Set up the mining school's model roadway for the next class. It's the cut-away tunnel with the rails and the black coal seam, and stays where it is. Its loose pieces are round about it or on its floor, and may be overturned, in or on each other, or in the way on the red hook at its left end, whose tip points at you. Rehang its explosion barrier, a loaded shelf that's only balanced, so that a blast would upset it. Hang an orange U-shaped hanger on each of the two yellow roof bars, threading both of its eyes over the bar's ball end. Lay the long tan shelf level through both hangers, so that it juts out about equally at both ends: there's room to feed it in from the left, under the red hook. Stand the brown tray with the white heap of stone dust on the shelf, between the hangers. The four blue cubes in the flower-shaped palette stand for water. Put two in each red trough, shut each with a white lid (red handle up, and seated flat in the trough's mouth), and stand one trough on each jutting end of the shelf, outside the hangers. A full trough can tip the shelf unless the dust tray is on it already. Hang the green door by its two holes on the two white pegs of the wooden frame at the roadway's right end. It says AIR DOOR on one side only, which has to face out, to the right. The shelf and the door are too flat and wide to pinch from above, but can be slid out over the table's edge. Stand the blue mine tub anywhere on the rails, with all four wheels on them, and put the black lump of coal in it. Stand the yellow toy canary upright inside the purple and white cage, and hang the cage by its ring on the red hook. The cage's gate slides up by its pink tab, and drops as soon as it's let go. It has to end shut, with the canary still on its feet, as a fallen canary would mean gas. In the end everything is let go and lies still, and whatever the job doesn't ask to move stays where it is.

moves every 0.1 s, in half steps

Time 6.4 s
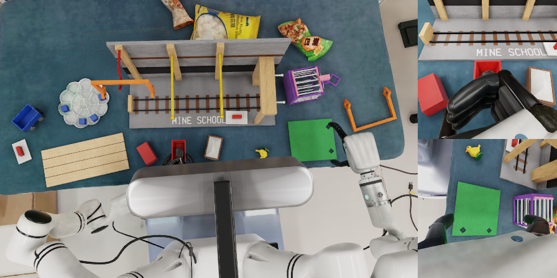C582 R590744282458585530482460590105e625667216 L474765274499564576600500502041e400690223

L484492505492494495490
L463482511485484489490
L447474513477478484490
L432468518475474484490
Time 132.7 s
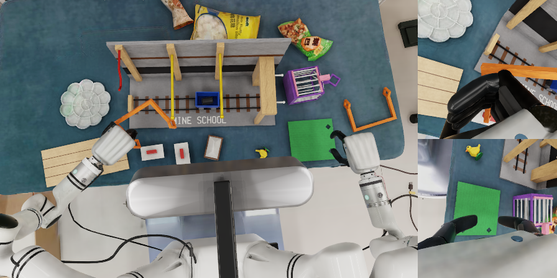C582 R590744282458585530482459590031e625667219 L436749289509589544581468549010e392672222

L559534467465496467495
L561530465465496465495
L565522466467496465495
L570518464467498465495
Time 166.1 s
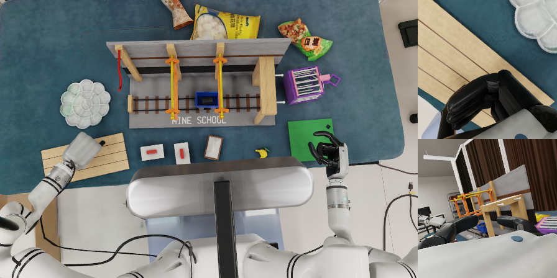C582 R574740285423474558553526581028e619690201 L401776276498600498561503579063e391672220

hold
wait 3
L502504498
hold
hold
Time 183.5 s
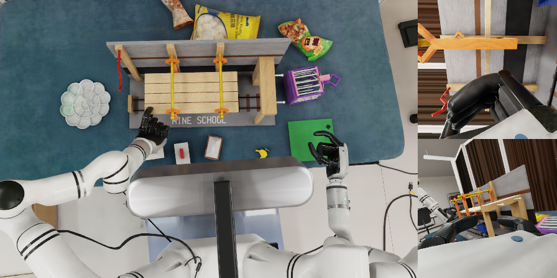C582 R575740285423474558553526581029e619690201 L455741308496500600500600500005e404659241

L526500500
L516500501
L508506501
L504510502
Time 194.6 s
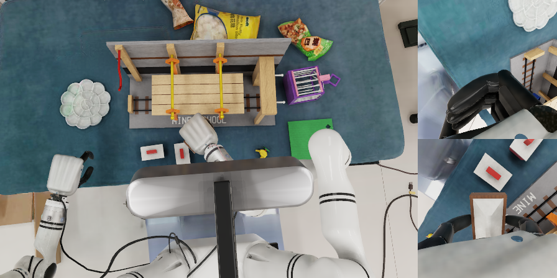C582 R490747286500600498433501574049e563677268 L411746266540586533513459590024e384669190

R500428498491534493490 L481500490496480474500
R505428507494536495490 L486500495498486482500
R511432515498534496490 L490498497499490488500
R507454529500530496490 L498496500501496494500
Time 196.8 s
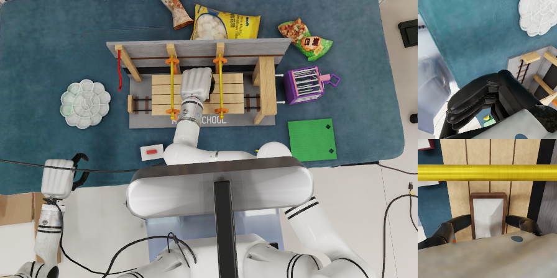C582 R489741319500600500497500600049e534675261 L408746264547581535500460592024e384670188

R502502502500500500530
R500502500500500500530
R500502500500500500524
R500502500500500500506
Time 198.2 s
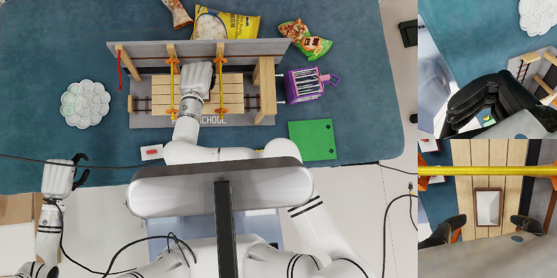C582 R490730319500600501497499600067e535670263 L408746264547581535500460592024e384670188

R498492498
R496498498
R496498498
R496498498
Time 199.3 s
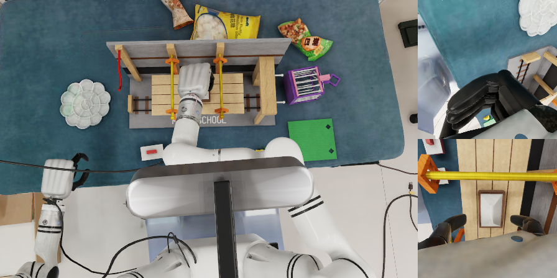C582 R488729318499600500495500600068e535669263 L408746264547581535500460592024e384670188

R497496447497496512507
R493494425495496516507
R498502409495496516509
R503512398494496518507
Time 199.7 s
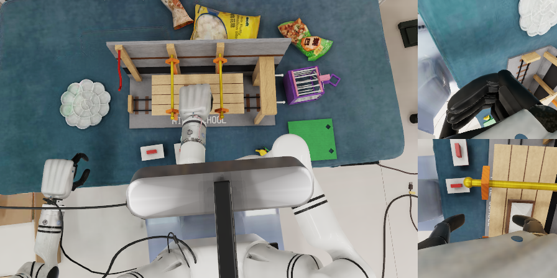C582 R486729300487599496491503600074e539671265 L408746264547581535500460592024e384670188

R507532406495496516507
R505544420495498514506
R500560438493498513507
R492570453493496515506e511532493
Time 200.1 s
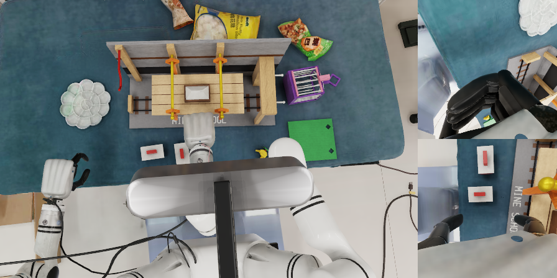C582 R486739284475596491489506599079e541680263 L408746264547581535500460592024e384670188

R491590469490494521508e532538499
R492608477490492525507
R494606481491494527507
R490598483493494528506
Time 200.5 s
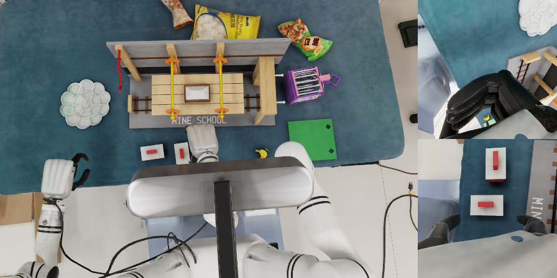C582 R483759280457589484483509598086e549689262 L408746264547581535500460592024e384670188

R489568489498496518505
R491544491499496506500e495512491
R492518497e488498499
R498508498
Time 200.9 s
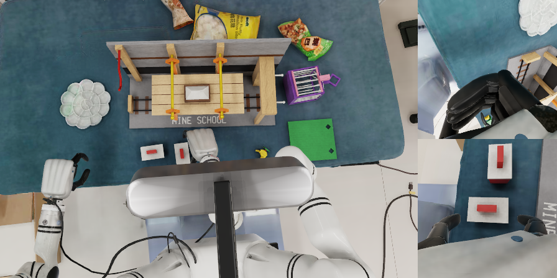C582 R481766278452586482481509598088e551693260 L408746264547581535500460592024e384670188

hold
hold
hold
R488522497
R474542494500498500500
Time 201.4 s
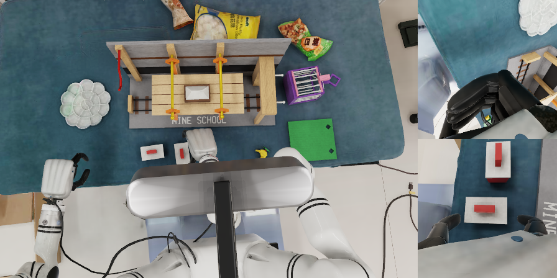C582 R480769278452586483481509598088e549694259 L408746264547581535500460592024e384670188

R475540488
R481528490
R490514495e480496496
R496504498e486490503
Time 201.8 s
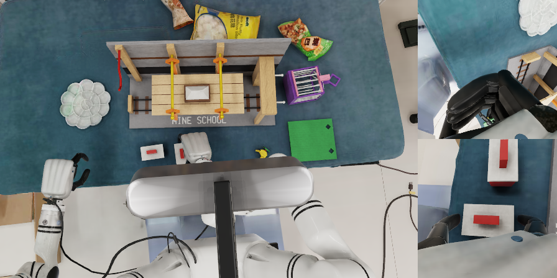C582 R476774276452586482480510598088e545697256 L408746264547581535500460592024e384670188

R502500502502498498460
R502500502500500500460
R500500502500500500460
R500500502500500500460
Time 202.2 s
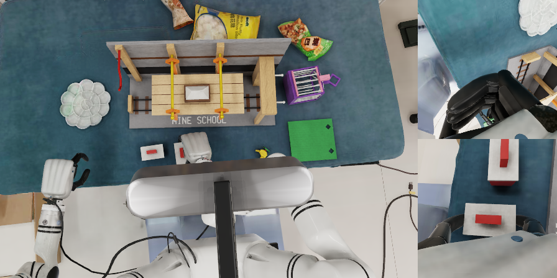C582 R477774276453586482479509597071e545696257 L408746264547581535500460592024e384670188

R500500502500500500460
R500482502
R500466502
R500446502
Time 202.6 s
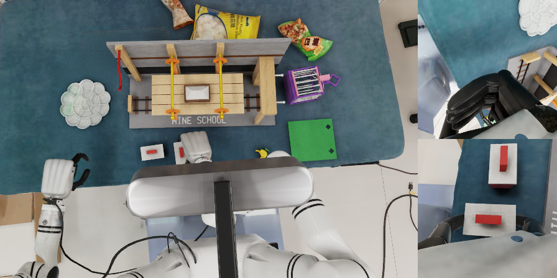C582 R477770276453586481479510597071e545693258 L408746264547581535500460592024e384670188

R500434502
R500458504e491468515
R500486504e489482507
hold
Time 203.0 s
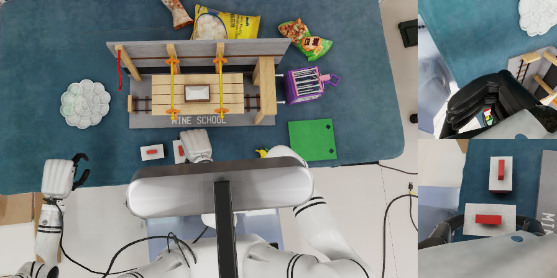C582 R477763277452586482480509597071e545689261 L408746264547581535500460592024e384670188

hold
hold
R510498499498496500490
R522496496494490499490
R553494495490480499490
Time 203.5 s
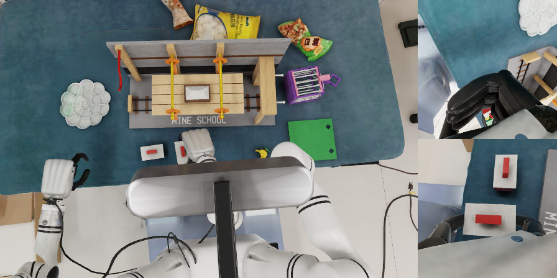C582 R480762276454585476474512596071e551685263 L408746264547581535500460592025e384670188

R573492493486472499490
R593490496488472499490
R597488497492470501490
R596480507494474503490
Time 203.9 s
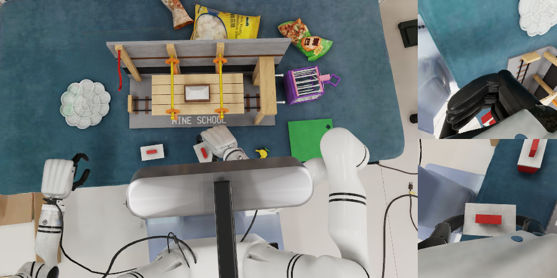C582 R498760275460583461454519587071e575672267 L408746264547581535500460592025e384670188

R589470516496480504490
R584450526500486504490
R582436528500490502490
R573420539500496500490
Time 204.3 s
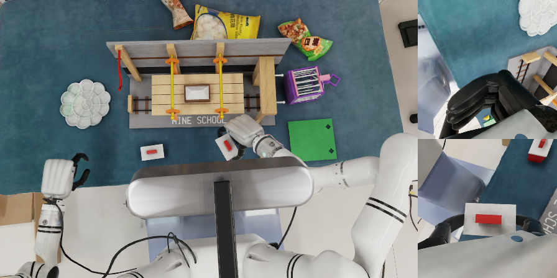C582 R515749280462582456446519582070e595654260 L408746264547581535500460592025e384670188

R562412548502502500490
R551420561504510500490
R544432568502516500490
R525448577506522501490
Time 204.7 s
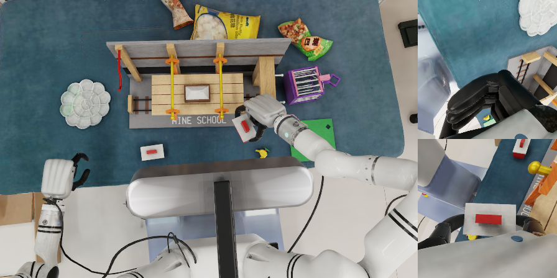C582 R525733293459582461454517587070e599637252 L408746264547581535500460592025e384670188

R511460581508524499490
R494482584510530499490
R483492593512538499490
R467510577508536499490e411514554
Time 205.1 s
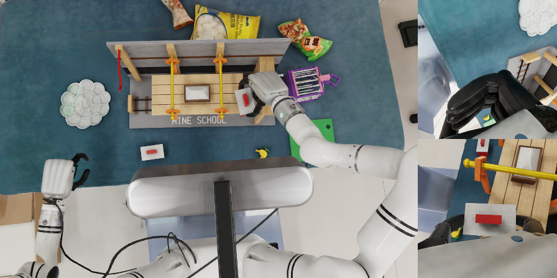C582 R523730311452585478475511596070e589635258 L408746264547581535500460592025e384670188

R458518568508534497490
R464520545504524496490
R472514526502516498490
R489508513500508498490
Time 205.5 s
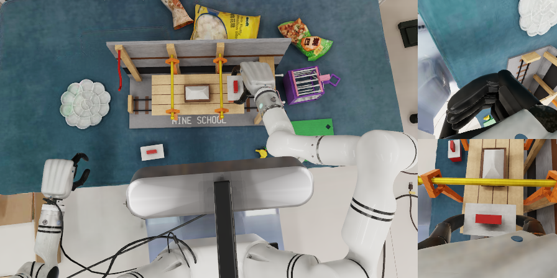C582 R517733320451586488491508599070e575638265 L408746264547581535500460592025e384670188

R496502502
R502500502
hold
hold
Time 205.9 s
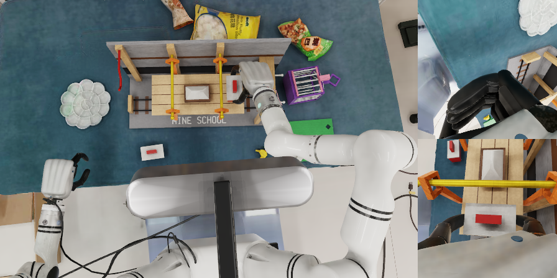C582 R517733320451586488491509599070e574639265 L408746264547581535500460592025e384670188

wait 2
R500508500
R500516500
R500518498
R504516500498502500490
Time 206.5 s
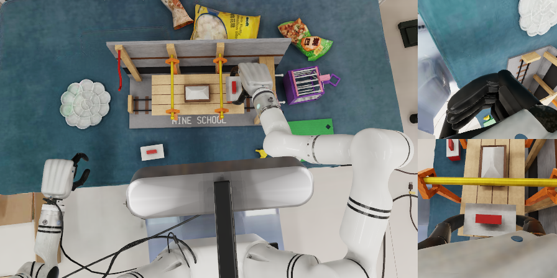C582 R516735320451586488491509599070e574640266 L408746264547581535500460592025e384670188

R502512502
R502512500
R502516498
R502514498
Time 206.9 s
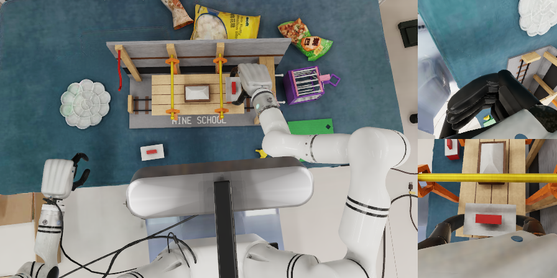C582 R516737320451586487491509599070e574642266 L408746264547581535500460592025e384670188

R502506498
R502502500
hold
hold
R502502500500502500528
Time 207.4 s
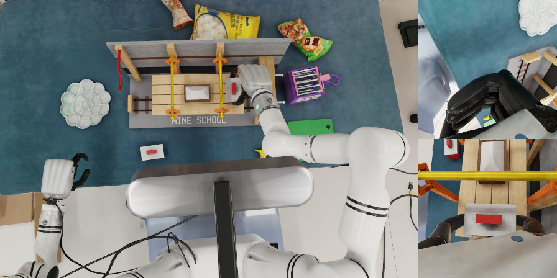C582 R517738320451586488492509599070e573642266 L408746264547581535500460592025e384670188

R502502500500502500528
R500502500500500500523
R500502498500500500506
hold
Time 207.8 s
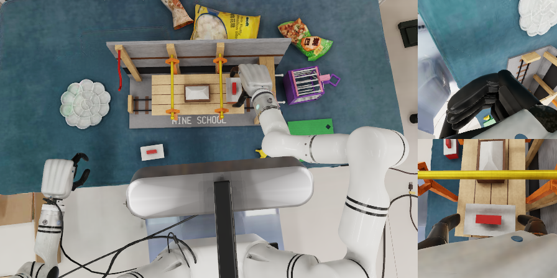C582 R517738320451586488492509599088e574642266 L408746264547581535500460592025e384670188

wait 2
R504490500
R510480503
R519464508
R524452506
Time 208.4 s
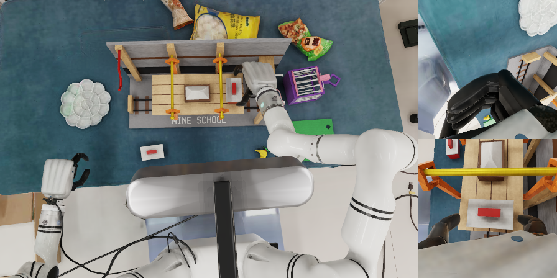C582 R520733321451586488492510599088e576639265 L408746264547581535500460592025e384670188

R518458506
R512470505
R504484500
R500492502
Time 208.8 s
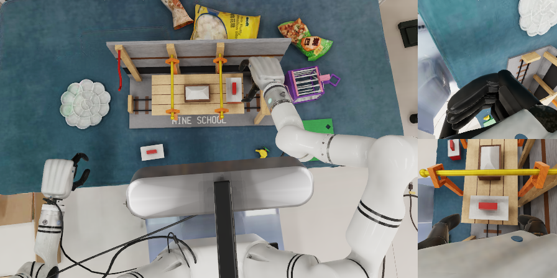C582 R523728322451586488493509599088e579634262 L408746264547581535500460592025e384670188

R496498498
hold
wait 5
R516498501502498500500 L506504503500504502505
R532498501504498500500 L514508505499510506505
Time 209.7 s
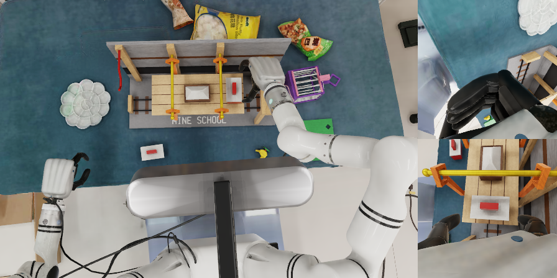C582 R524728321451586489491508599088e581634261 L409746265546581535502460592025e384670189

R562498500510498501500 L533516513499524514511
R578496499514496501500 L545522516498532518510
R590500500516496499500 L554524519500540520514
R587502498514496499500 L558526519500544522512
